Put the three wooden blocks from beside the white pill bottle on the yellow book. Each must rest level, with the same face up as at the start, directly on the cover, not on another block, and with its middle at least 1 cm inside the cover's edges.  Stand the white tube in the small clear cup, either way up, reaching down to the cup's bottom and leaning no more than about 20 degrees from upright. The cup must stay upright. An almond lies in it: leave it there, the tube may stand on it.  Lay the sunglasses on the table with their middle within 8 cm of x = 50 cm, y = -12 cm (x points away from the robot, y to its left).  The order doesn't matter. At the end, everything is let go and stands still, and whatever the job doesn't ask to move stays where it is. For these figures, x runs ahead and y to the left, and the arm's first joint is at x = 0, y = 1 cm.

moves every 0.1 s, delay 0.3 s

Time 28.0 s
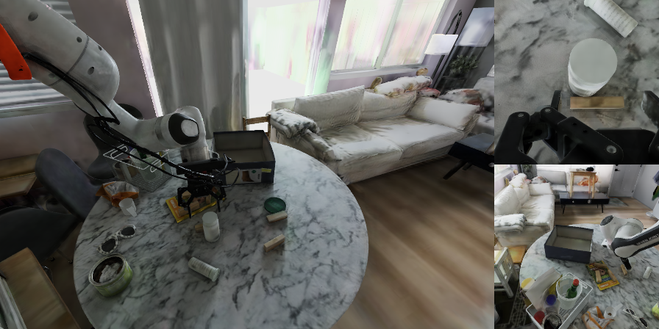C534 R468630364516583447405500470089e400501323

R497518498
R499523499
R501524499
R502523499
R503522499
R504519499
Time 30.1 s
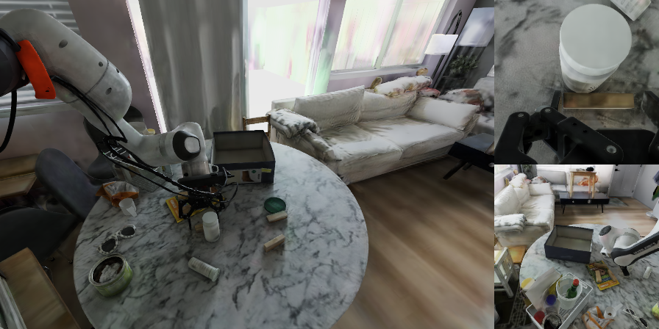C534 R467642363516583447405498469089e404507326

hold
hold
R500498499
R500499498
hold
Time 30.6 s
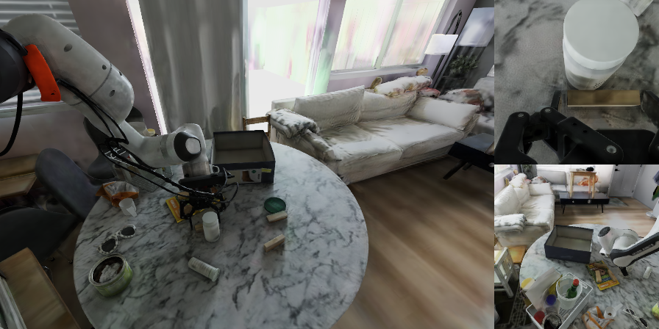C534 R468644364517583446405500470089e404508327

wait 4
R499499499500499500460
R499498499500499500460
R499498499500500500460
R498498499500500500460
R498498499500500501460
R498498499500500501460
R497494501500500501460
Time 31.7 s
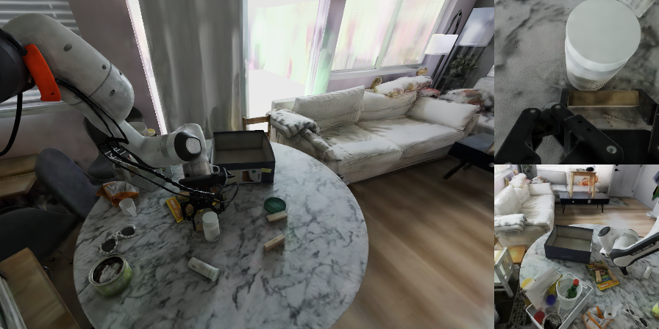C534 R468643364517583446405500470074e404508327

R497490502
R496485503
R495481504
R493477504
R492475505
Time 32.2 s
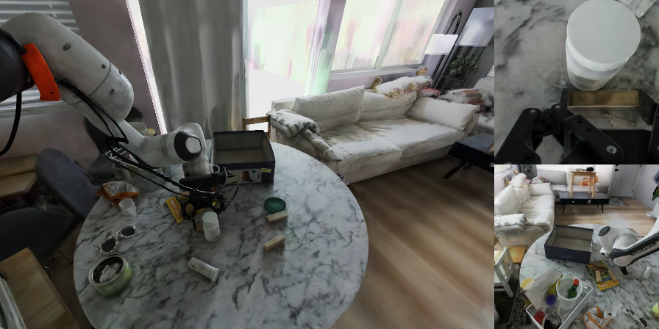C534 R468643364517583447405501470074e404508327

R489464507500496502490
R486454509500492502490
R476461516499491502490
R467472522499490502490
R461485526499491502490
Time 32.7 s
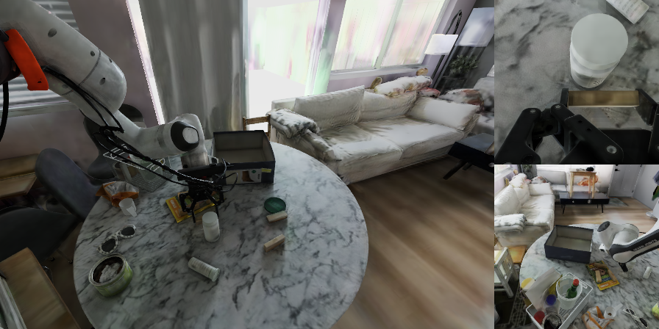C534 R468635367519583447405502468074e401504326

R459494528499491502490
R461497528498491502490
R463497527498492501490
R467505526499491501490
R472513524499491500490
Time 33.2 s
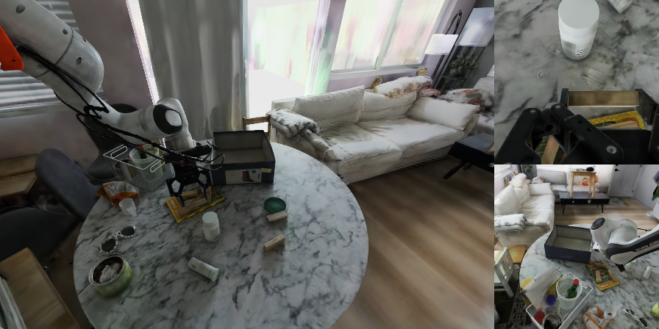C534 R457627377525583451410501456074e394499325

R478518520499491500490
R487517514499494499490
R495521509500496499490
R501523506
R503524505501498500490
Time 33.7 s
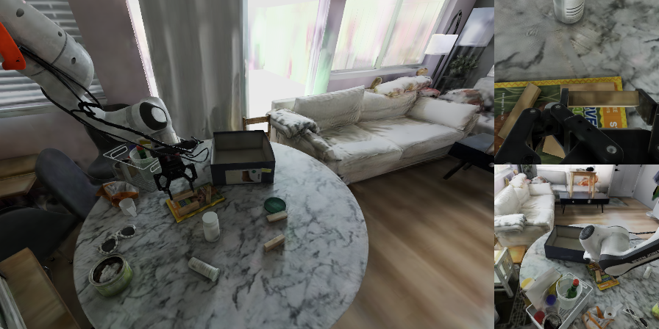C534 R444628386530583453416499445074e391500329

R503523504
R503521504
R504516504502499499490
R504514505
R503514505
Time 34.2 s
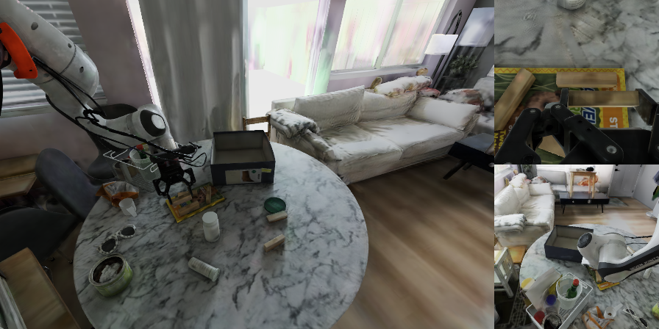C534 R443635387532582453419498442074e391502331

R503514504
R502515504
R503513503
R503510504
R503508504
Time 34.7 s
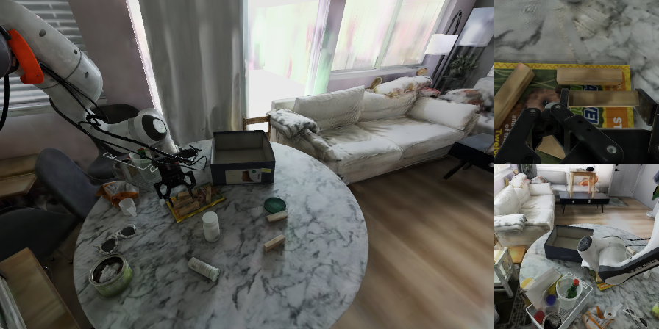C534 R443638387533583454420499441074e392504332

R503506505
R503506505
R503506505
R502505504
R502504503
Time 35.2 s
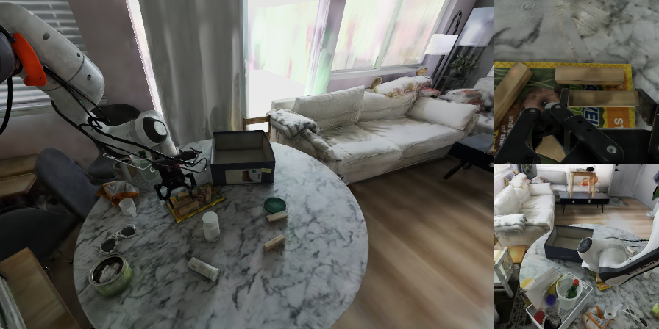C534 R443639387533583454420499441074e393505333

R502502503
R501500503
R501500503
hold
hold
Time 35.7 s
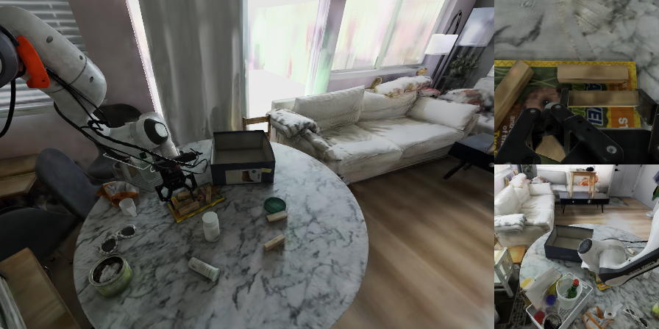C534 R444641388533583455419500441074e393505333

hold
hold
R500499498
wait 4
R499499499499500500515
R499498499499500500515
R499498499499500500515
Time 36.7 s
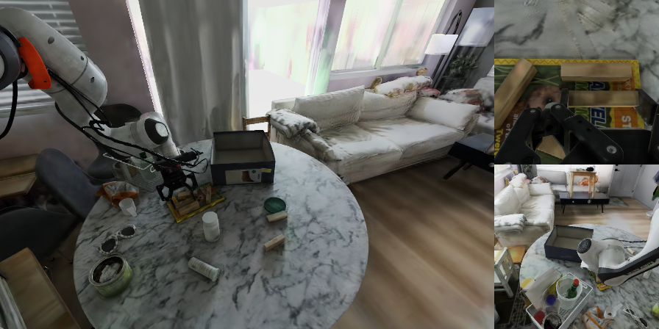C534 R444641389533583455419500441074e393506334

R499498499499500500509
R499488499500501500500
R500478500
R496468498504508500500
R492461496508515501500
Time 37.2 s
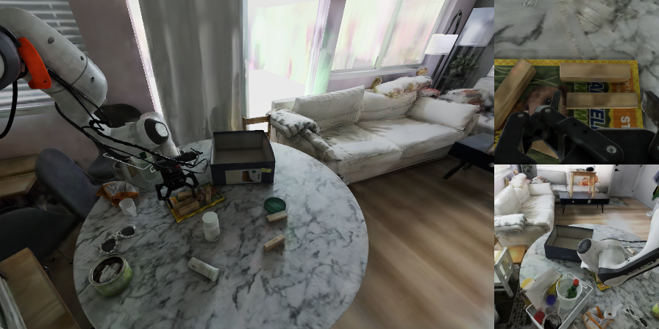C534 R444641388533583455419500441089e393505333

R480466487511520501500
R471474478512523502500
R463483469513523502500
R459488466514523501500
R457490466515524501500
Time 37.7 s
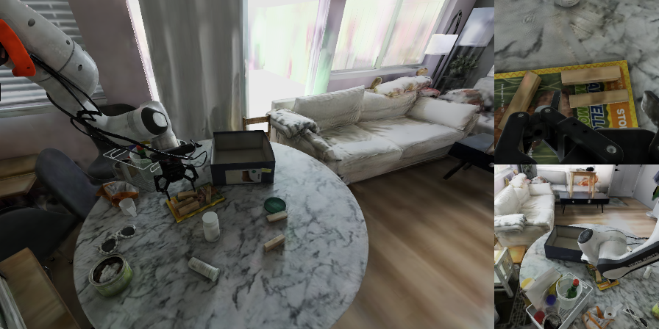C534 R443632389528585456412504453089e391501330

R457489465515524501500
R457488466515524500500
R458487466515524500500
R458487466516524500500
R459487466516524499500
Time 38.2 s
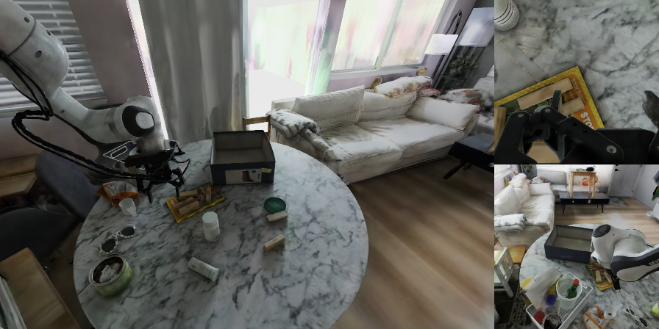C534 R430629379515591462402508481089e385491320

R460486466515524499500
R460486466515524499500
R461486467515524499500
R462486467515524498500
R464486467515523497500
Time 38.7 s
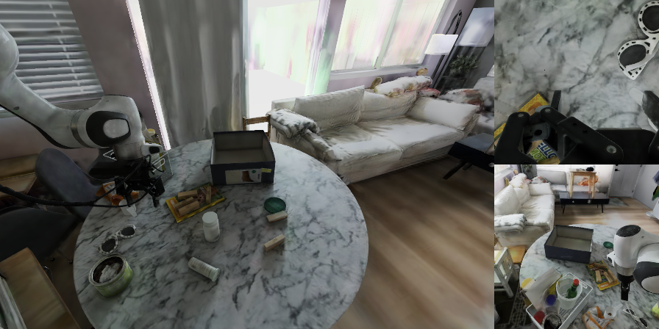C534 R415626370505596473401508512089e376482307

R468486469514522497500
R474488474512518497500
R479494479511517497500
R483499484511516497500
R486503487510515497500
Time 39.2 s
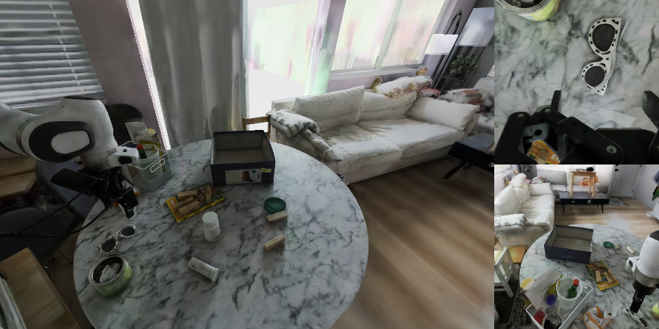C534 R402623360499599487409504541089e365477293

R491506491508511498500
R495507494506507498500
R498507497504505498500
R499508499504503498500
R499509500503503499500
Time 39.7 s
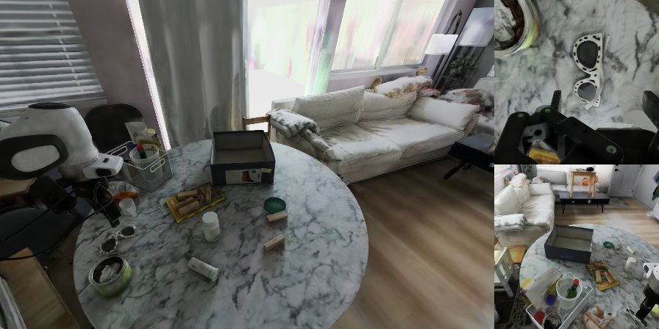C534 R396624355499600496417501555089e359476286

R499510501503502499500
R499509501502502499500
R499506501
R500504501
R500502501
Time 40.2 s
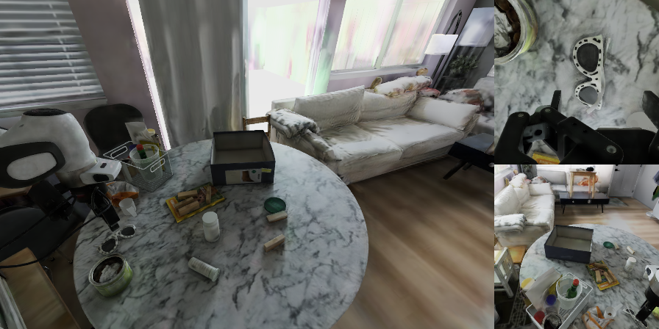C534 R396627355499600498418501557089e359476286

R501502501
R501502501
hold
hold
hold
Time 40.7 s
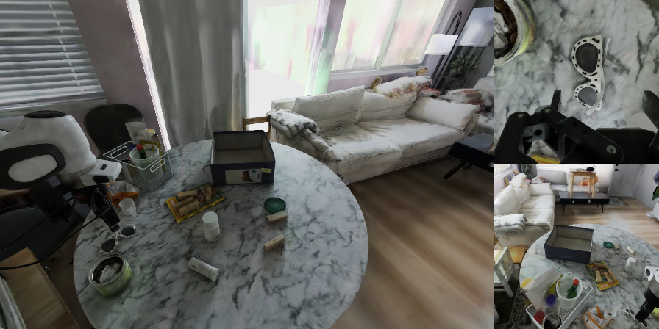C534 R396628355500600499418500558089e360476288

hold
hold
hold
hold
hold
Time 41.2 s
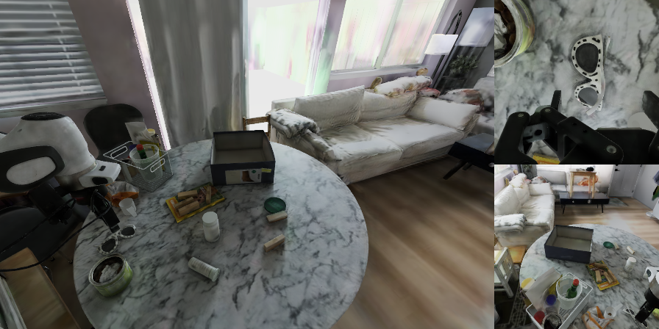C534 R396628355500600500419501559089e360476288

hold
R500511501500501500466
R501521502500502500466
R500522501500502501468
R500525500499501501478
R501524501499501501487
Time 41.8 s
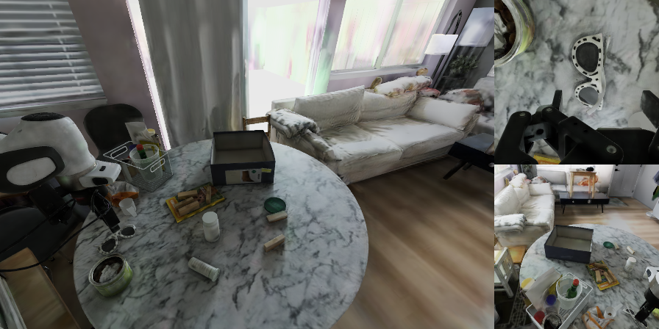C534 R396629355501600500419500559082e361476289

R501523502
R501520503
R502517504
R502512504
R503510504
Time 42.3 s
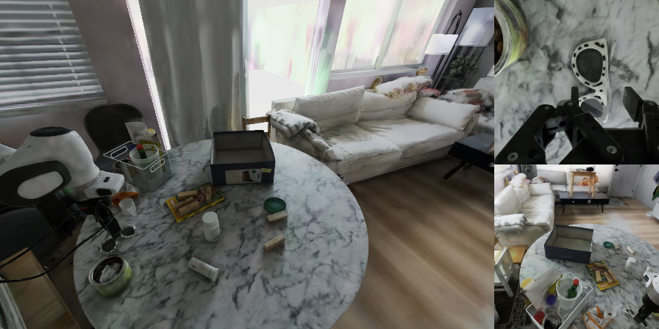C534 R396637354500600500421500561054e367478297

R503510504
R503510504
R504511503
R504509503
R504507502
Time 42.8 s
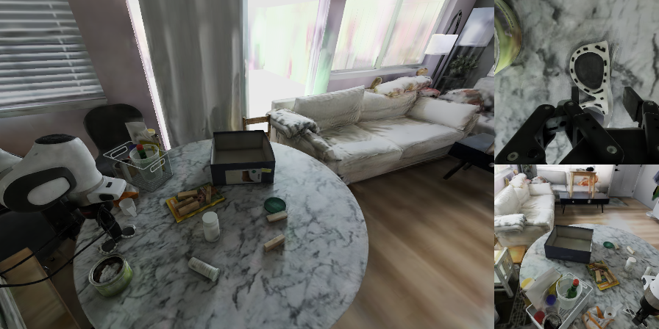C534 R395641355499600500421499561054e371479301

R504504503
R504502503
R504501503
R503501502
R502501502
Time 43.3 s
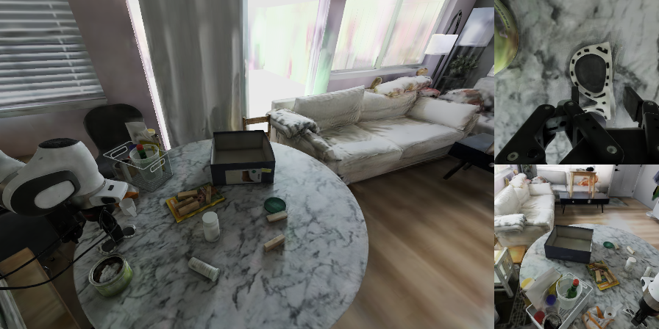C534 R395643355499600500421499561054e374480304

hold
hold
hold
hold
hold
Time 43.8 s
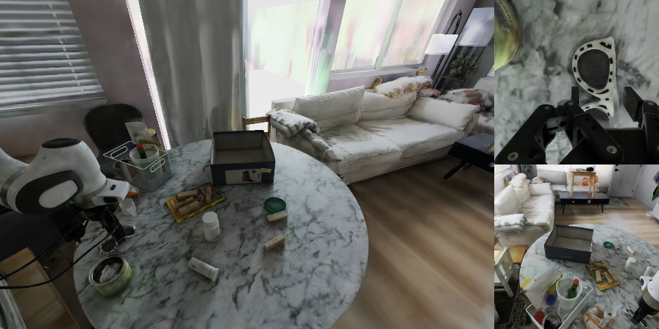C534 R397644355500600500421500561054e375481304

hold
hold
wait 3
R500499499500500500460
R500499499500500500460
R500499499500500500460
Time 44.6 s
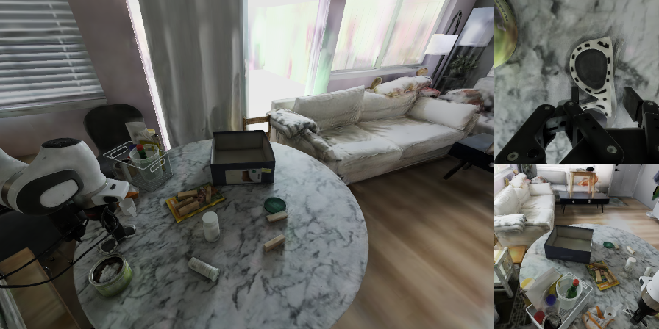C534 R396644356500600500421500561054e375481305

R500498499500500500460
R501498499500500499468
R500498499500500500471
R500487499500500500471
R500476499500501500471
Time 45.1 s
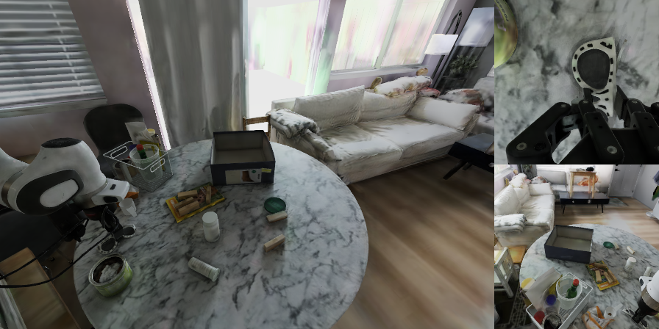C534 R396644356500600500421500561029e375481305

R503455500500507499490
R507437499501513499490
R522441499501515498490
R534453500502516498490
R539469499502515498490
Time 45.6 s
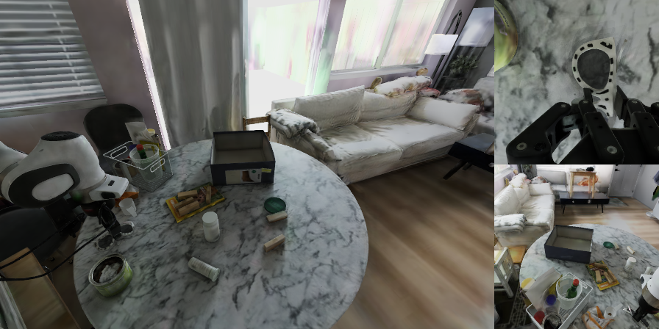C534 R396638356498600498424500566029e370479300

R545485499501516499490
R548496501500515500490
R551501503499515501490
R539504504499511501490
R540507505499510501490
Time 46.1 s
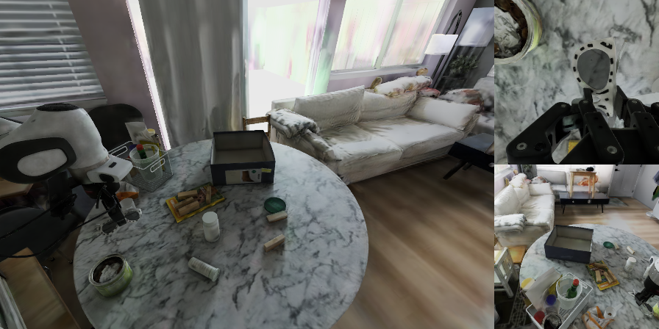C534 R407623356501600501438500579029e360476288

R542508506499511501490
R548507506499513501490
R539507505499510501490
R541508505499510501490
R544508505499511500490
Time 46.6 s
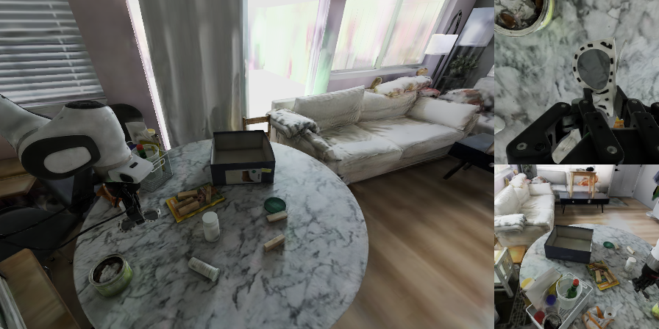C534 R422622357500600501451500587029e367477291

R550508505499513500490
R540508504499510500490
R534521504499512501490
R528533504499514501490
R525539503499515501490
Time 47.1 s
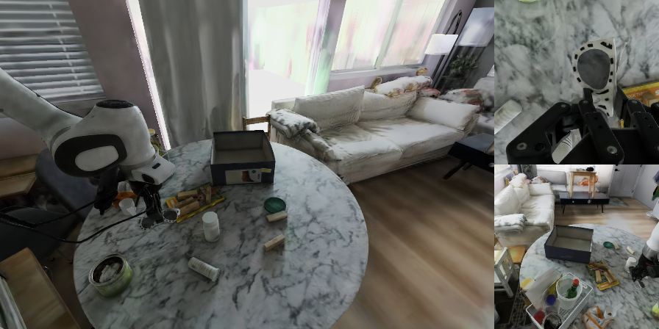C534 R436622358501600501464499593029e375478296

R521534504500511500490
R516533504500508499490
R512530504501506499490
R509527504501505499490
R508525504501504499490
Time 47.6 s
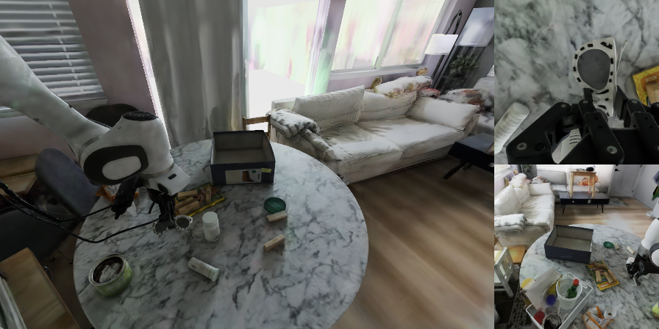C534 R443630358499600499479501598029e384482301

R508522503501504498490
R508518503501503498490
R507516503
R506516504
R506516504
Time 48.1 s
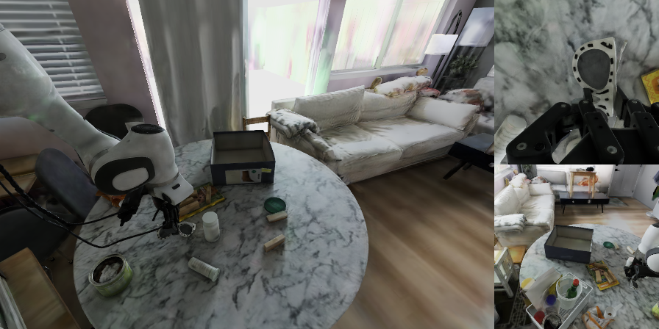C534 R444637358498600499485501599029e389485305

R506517504
R506515504
R506512504
R505509504
R505508503
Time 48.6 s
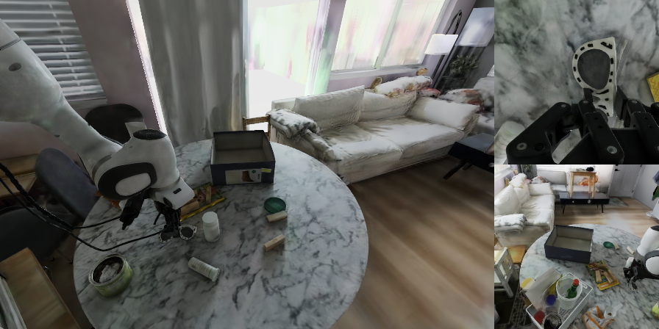C534 R445640358498600499486501599029e391487307

R505507503
R504506502
R503505502
R502503501
hold
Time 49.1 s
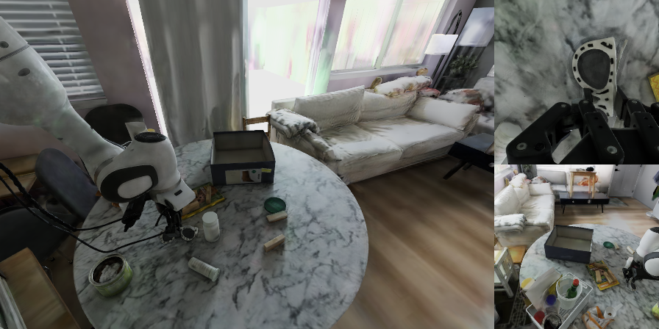C534 R445642359499600500486500599029e392488308

hold
hold
hold
R499499500500500500526
R499499500500500500526
R499498500500500500526
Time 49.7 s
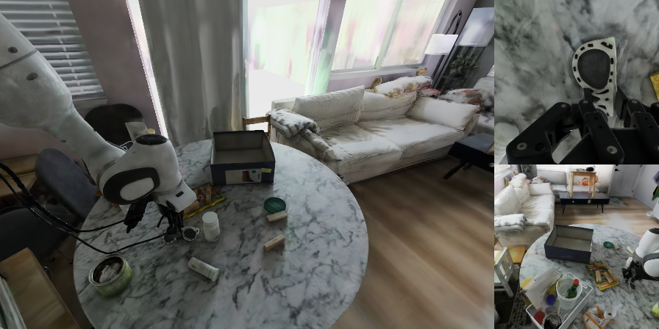C534 R446643359500600500486500599029e394489309

R499498499500500500518
R499487499500500500509
R499477499
R502460495501505507500
R504447490502509514500
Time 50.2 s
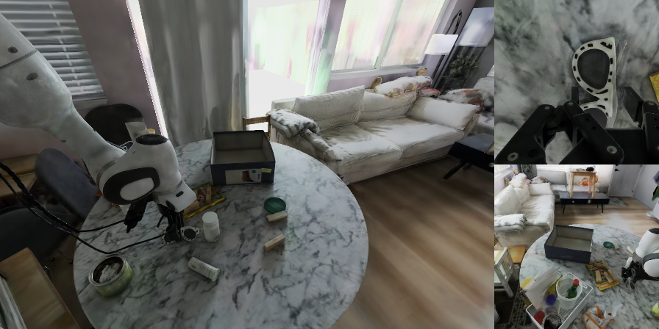C534 R446643359500600500486500599055e393488308

R513442481503511519500
R522443474505511521500
R527459469505511521500
R528475468506510521500
R523488474505507517500
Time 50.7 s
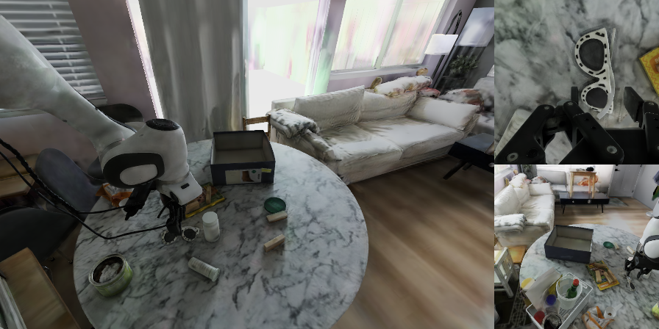C534 R449631357489599501497499600055e390485303

R523497477506507517500
R525502479506507518500
R525503482506507517500
R529504480506507517500
R532503479507508518500
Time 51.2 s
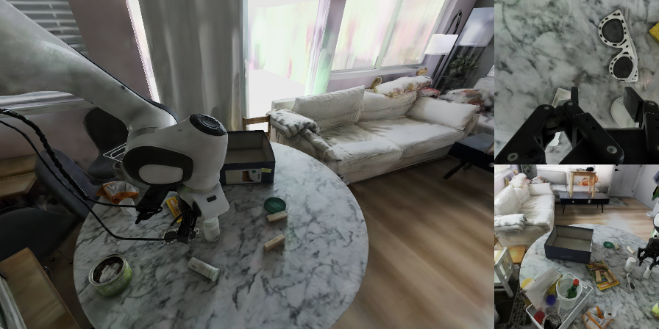C534 R460621343470595507513497599055e394485297

R529502482507507516500
R531508482508508517500
R531513482508509518500
R527515487508508516500
R526524489509508517500
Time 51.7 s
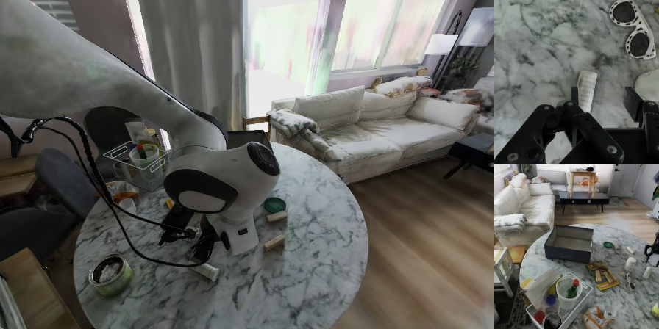C534 R470622332455588514526498597055e407493296

R523530492509509518500
R518527496509508515500
R507526505508507514500
R497521512508507512500
R491515517507506511500
